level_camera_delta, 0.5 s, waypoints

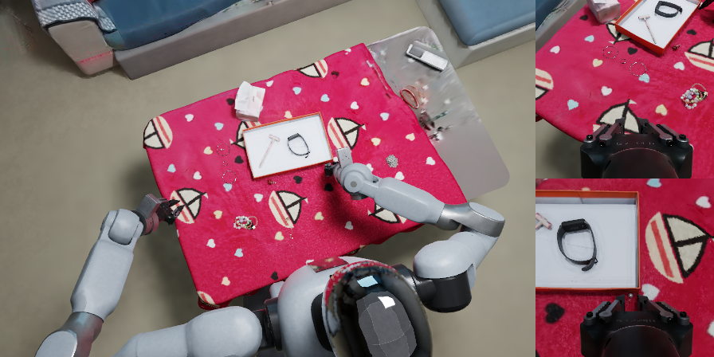R 222 1464 393, -11 91 41, 97 0 25, 19. L -288 1335 225, 32 87 38, 77 0 -64, 21. Camera 1479, 0 97 23, 100 0 0

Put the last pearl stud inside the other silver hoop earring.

R499502501501500500493 L499500501500500500501
